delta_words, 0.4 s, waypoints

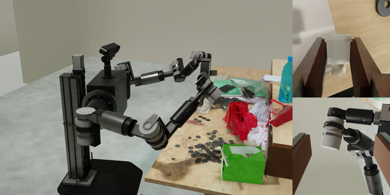R 326 468 1714, 28 8 96, -3 100 -8, 42. L 340 749 1932, -15 92 -36, -42 -39 -82, 15. Base. Head -18 22. Camera 802, 0 34 94, 100 0 0

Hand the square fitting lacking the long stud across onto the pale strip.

R right 0 tipaway 0 open 1 L right 19 down 11 away 88 tipaway 18 ccw 5 tipright 7 close 4 B500500500 E500500
